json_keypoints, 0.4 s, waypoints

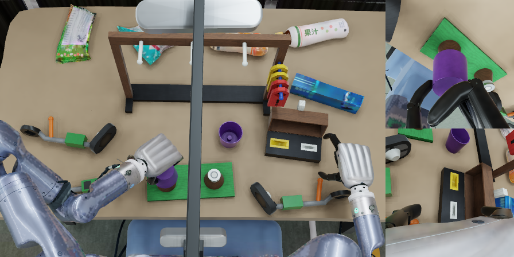R 321 -327 132, 40 55 -74, 90 -8 42, 83, tips -15 73 148, -24 142 153, -27 73 96, -43 81 86, -57 79 69. L 282 76 115, -25 -25 -93, 70 -72 0, 54, tips 24 79 133, 44 122 147, 37 72 86, 53 78 76, 67 77 62. Camera -72 0 1278, 38 0 -93, 1 -100 0
{"right": {"points": [273.5, -392.8, 220.7, 274.5, -323.0, 110.3, 367.7, -331.7, 154.0], "thumb": [-15.0, 73.2, 147.6], "index": [-24.0, 141.6, 153.1], "middle": [-26.9, 72.7, 96.3], "ring": [-43.3, 80.7, 86.1], "little": [-56.7, 78.9, 69.4]}, "left": {"points": [312.6, 105.9, 227.5, 307.9, 49.2, 115.6, 256.5, 102.0, 115.2], "thumb": [23.8, 79.1, 132.6], "index": [44.2, 122.3, 146.9], "middle": [37.3, 72.0, 85.6], "ring": [53.1, 78.4, 76.5], "little": [66.7, 76.7, 62.2]}}

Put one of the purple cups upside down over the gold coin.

{"right": {"points": [273.6, -392.8, 220.7, 272.2, -322.7, 109.3, 370.1, -331.9, 155.1], "thumb": [-15.0, 73.7, 147.4], "index": [-24.0, 141.2, 153.2], "middle": [-26.9, 72.7, 96.2]}, "left": {"points": [311.7, 106.1, 194.1, 300.6, 55.0, 82.4, 260.4, 96.4, 82.3], "thumb": [23.9, 78.9, 132.8]}}
